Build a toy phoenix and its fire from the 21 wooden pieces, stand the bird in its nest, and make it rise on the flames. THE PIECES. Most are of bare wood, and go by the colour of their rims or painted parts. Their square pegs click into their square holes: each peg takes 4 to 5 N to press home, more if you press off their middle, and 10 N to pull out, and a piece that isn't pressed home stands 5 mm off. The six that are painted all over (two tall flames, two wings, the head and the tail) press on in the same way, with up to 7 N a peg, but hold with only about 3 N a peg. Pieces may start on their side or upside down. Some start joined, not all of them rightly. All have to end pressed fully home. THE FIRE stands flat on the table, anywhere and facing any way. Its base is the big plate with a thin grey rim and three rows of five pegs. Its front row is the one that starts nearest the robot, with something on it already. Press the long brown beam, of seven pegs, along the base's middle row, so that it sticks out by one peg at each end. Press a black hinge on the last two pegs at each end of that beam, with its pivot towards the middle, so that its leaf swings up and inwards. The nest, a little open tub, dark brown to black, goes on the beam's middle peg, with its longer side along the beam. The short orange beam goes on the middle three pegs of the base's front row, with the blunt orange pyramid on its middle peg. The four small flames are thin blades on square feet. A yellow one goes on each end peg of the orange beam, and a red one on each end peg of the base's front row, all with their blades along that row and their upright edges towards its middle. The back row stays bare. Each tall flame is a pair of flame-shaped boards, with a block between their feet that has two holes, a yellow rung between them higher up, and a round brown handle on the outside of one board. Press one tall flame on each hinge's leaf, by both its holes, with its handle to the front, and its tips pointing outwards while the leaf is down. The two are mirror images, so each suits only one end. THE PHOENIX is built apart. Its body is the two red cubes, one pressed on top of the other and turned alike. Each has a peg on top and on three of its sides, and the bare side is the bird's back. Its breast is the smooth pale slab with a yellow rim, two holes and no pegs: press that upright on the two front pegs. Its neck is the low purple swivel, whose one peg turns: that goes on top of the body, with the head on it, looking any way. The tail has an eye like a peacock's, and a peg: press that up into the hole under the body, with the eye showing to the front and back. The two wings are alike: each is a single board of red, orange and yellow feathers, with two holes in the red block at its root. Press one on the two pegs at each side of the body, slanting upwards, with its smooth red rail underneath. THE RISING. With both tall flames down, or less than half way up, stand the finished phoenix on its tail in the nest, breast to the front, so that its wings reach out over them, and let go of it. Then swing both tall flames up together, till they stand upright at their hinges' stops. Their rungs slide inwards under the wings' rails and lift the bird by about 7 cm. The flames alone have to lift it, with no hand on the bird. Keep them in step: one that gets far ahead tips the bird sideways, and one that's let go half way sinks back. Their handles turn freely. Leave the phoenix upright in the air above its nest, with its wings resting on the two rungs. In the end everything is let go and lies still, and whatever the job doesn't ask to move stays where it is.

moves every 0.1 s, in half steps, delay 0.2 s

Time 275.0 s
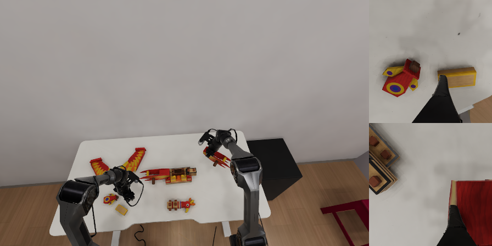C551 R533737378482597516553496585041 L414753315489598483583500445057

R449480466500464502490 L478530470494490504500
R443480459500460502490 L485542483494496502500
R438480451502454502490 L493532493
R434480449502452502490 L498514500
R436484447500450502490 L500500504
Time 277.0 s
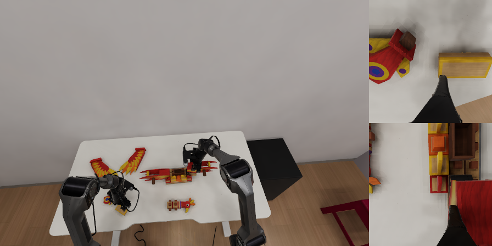C551 R508741357474597497491500600041 L410761307488597477588500453057

hold
R498498502
R498498502
R498498502
hold
hold
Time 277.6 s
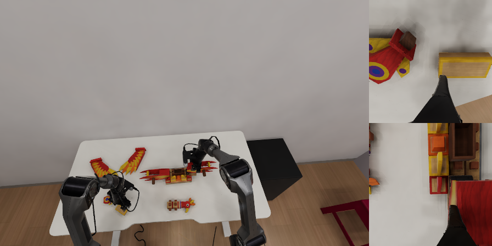C551 R508741357474597497490500600041 L410761307488597477588500453057

hold
R498498502 L498516496502500500527
R496498502500498498490 L497534492502502500527
R496498502 L497532492502502500514
R496498502 L497536486
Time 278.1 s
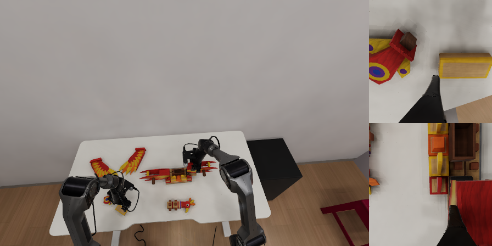C551 R508741357474596497490500600041 L409762308488597477587500452083

R498498502 L495534484
L495532482
L497528484
L499526486
L499522486
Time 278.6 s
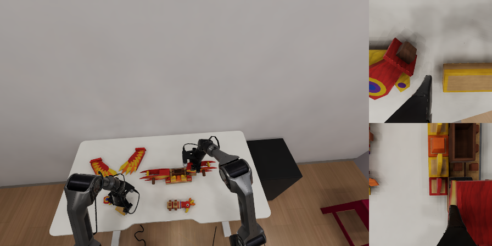C551 R507741357474597498489500599041 L409767307487597479587500451083

R500502500 L499514486
R500506500 L499510488
R500512500 L501508488
R500516500 L501506488
R500516500 L501506488
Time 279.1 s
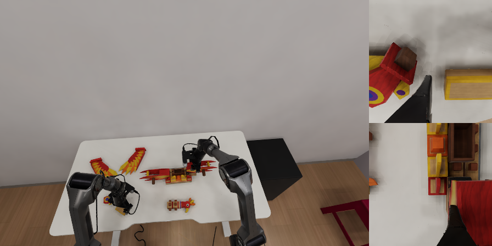C551 R507742357475597497489500599041 L408769307487597479587501451083

R500510500 L501506488
R500506500 L501506490
R500504498 L500504494
R500504498
R500504498
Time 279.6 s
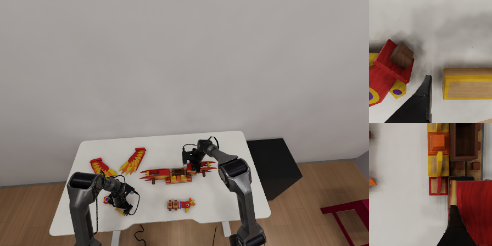C551 R508743357475597497489500599041 L408770306488597478587500452083

R500504498
R500504498
R500504496
R500502496
hold
